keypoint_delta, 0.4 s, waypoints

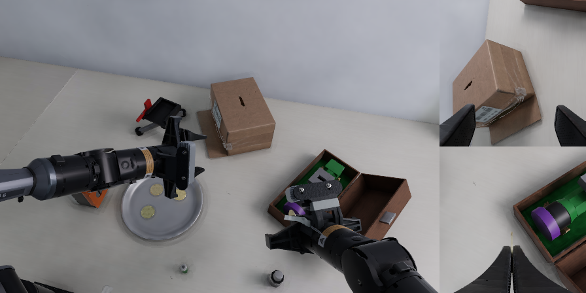R 145 532 224, -18 79 59, 97 6 21, 1. L -45 515 370, 67 52 53, -8 76 -64, 66. Camera 688, 0 80 60, 100 0 0

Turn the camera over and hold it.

R516511487519510493511508491 L470493516446529520457524527
